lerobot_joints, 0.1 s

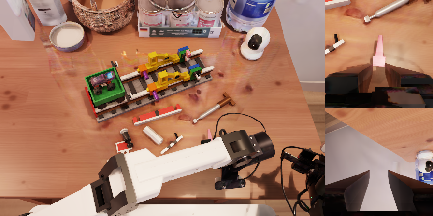R joints -26 25 26 -35 3 1, 199 -400 149, 72 -38 -59, 47 88 0, 28. L joints -72 149 142 -76 -25 103, 247 -163 56, 43 5 -90, 14 -99 1, 19. Camera 3 -4 784, 45 -2 -90, 2 -100 3
{"right_j1.pos": -26.3, "right_j2.pos": 25.3, "right_j3.pos": 25.6, "right_j4.pos": -35.1, "right_j5.pos": 3.4, "right_j6.pos": 1.1, "right_grip.pos": 32, "left_j1.pos": -72.0, "left_j2.pos": 148.7, "left_j3.pos": 142.3, "left_j4.pos": -76.4, "left_j5.pos": -25.3, "left_j6.pos": 103.4, "left_grip.pos": 22}

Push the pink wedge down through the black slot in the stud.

{"right_j1.pos": -26.3, "right_j2.pos": 25.3, "right_j3.pos": 25.6, "right_j4.pos": -35.1, "right_j5.pos": 3.4, "right_j6.pos": 1.1, "right_grip.pos": 31, "left_j1.pos": -71.9, "left_j2.pos": 148.8, "left_j3.pos": 142.9, "left_j4.pos": -77.4, "left_j5.pos": -25.4, "left_j6.pos": 103.5, "left_grip.pos": 8}
